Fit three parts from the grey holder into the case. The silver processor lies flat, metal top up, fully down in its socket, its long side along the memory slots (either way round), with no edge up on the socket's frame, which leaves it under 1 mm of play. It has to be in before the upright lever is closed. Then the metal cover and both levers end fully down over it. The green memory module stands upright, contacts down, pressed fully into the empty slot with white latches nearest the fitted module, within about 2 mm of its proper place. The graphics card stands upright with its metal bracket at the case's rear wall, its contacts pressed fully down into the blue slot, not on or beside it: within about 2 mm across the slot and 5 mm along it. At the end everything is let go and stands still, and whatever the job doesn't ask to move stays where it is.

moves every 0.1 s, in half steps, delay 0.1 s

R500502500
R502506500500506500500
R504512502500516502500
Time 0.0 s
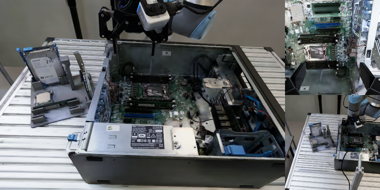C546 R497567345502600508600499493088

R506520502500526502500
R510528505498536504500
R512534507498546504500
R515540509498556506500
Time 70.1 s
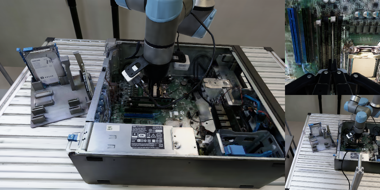C546 R512614350500600501498501400003

R500500498498500500510
hold
hold
hold
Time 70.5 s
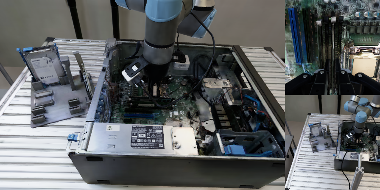C546 R512614350500600500498500400013

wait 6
R498494500
R498488500
R500470500
R498454500
R500412500
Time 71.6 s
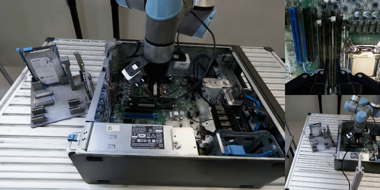C546 R512612350500600500498500400013

R500374500
R488344501500496500509
R478326504500492500509
R443332512502476500512
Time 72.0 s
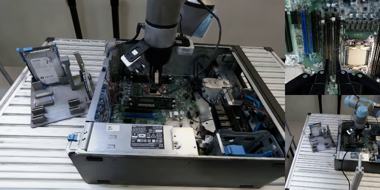C546 R512599350500600500498500400013

R412346520502462498512
R384362526502450498509
R400400523500458498505
R390408524500454498500
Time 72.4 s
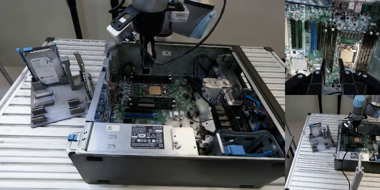C546 R503581351501600500512500401024

R382412526500450496500
R366406528500442496500
R353400531502438496500
R384422526502450496500
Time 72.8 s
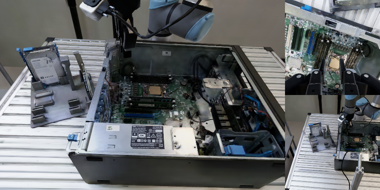C546 R486568355502600501535500406026

R380420525502450496500
R376418527502448496506
R364408528500442496506
R390426524500454498506
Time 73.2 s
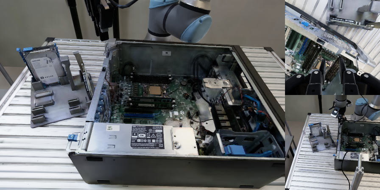C546 R474560357503600502552500415026

R423448516500468498506
R455470511500482500500
R475486506500490500500
R488494503
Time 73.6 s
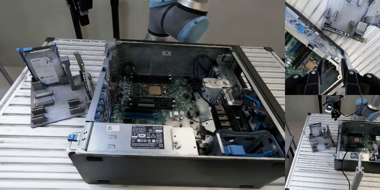C546 R463552359503600502565500424032

R494496502
hold
hold
hold
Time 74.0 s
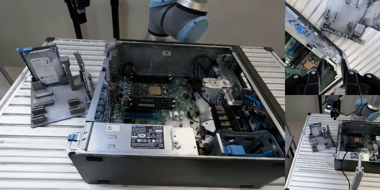C546 R462552360503600502566500425032

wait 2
R500504500
R498514498500492500500
R494526498500482500500
R488544495502468498500
R484560495502456498500
R480576495502444498500
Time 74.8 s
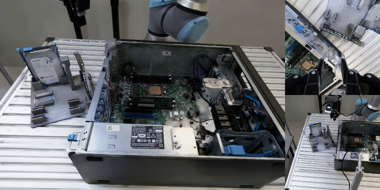C546 R461554359503600503571500429032

R478590494502434498500
R478600494502426496500
R480608497502420496500
R482614499502414496500
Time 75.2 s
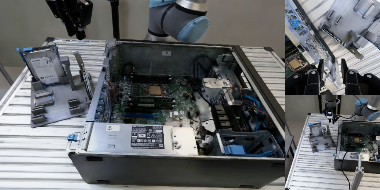C546 R458564359503600505586500450032

R486618503502412494500
R488618505502412494500
R491616507502412494500
R495610510502416494500
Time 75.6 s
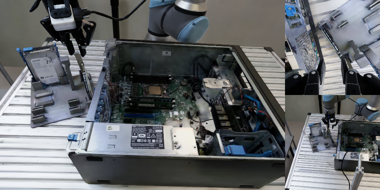C546 R456578359503600507599498483032

R499602510500422494500
R501592512500428494500
R503580510500438494500
R503564510500450496500
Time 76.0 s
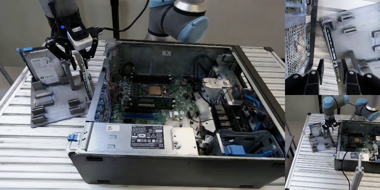C546 R456590360503600508599496517032

R503548508502464496500
R504530506500476498500
R502518504500486500500
R502510502500492500500
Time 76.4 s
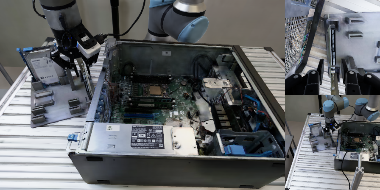C546 R456596361503600509594494533032

R502506502
R502504502
hold
hold
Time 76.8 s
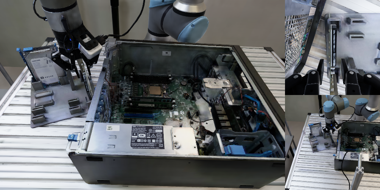C546 R456597361503600509593494535032

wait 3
R498506500
R498512500
R500516500
R500520502
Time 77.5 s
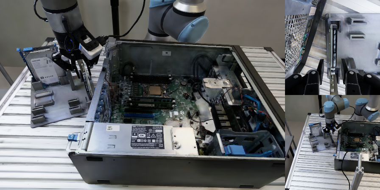C546 R456598361503600509593494536032

R500520502
R500520502
R500518502
R498514502
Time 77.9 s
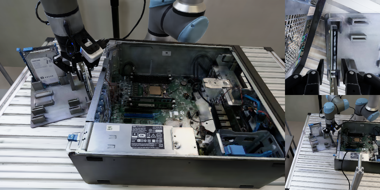C546 R456600361503600509593494536032

R498514502
R498512502
R500512502
R500512502
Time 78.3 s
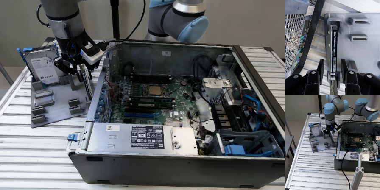C546 R456602361503600509593494536032

R500512502
R500510502
R498510502
R498508502
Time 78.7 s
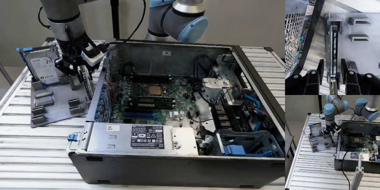C546 R456603362503600509593494536032

R498508502
R500508502
R500508502
R500508500
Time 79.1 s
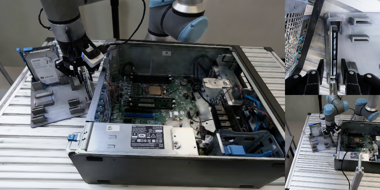C546 R456604362503600509593494536032

R500508500
R498508500
R500508500
R500506502
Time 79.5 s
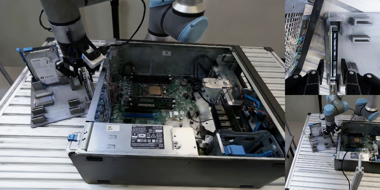C546 R456605362503600509593494536032

R500506502
R500504502
hold
hold
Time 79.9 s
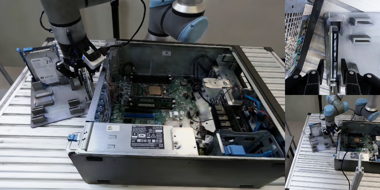C546 R456606362503600509593494536032

hold
R498502500500500500468
R498500500500500500468
R498500500500500500468
hold
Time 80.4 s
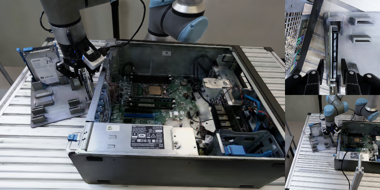C546 R456606362503600509593494536028

R500500500500500500476
R500500500500500500487
R500500500500500500487
R500500500500500500487
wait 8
R500492500
R500486500
R500470500
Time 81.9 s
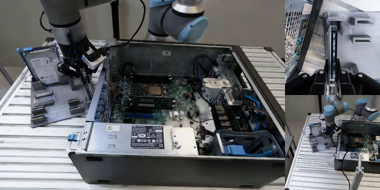C546 R456606362503600509593494536013

R500456498
R500434498
R500414498
R500382498
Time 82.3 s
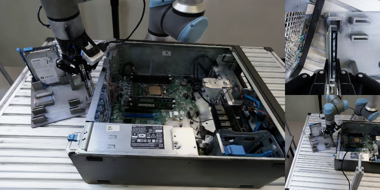C546 R456601362503600510593494536013

R500358500
R502338498
R504326498
R523326488498486500490
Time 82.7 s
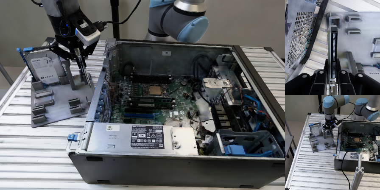C546 R456586362503600510593494536013

R542332479496474500490
R565356467496460500490
R581378458494450500490
R592398452494444500490
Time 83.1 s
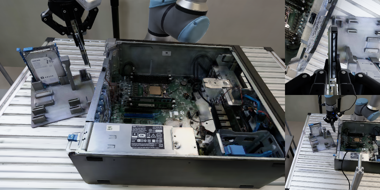C546 R460566360502600509590494544013

R596410449492440499490
R598418447492438499490
R598422447492436499490
R600424447492436499490
